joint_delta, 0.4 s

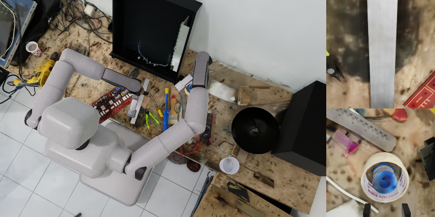R joints 97 30 -123 -48 8 -45 66, 549 -281 135, 1 1 -100, 50 87 1, 40. L joints -84 9 118 -86 16 4 -62, 397 -20 22, 22 3 -97, -14 99 0, 26. Camera 18 -335 1482, 23 11 -97, 42 -91 0

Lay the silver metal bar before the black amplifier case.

R500500500500500500500499 L410539483453466379486484
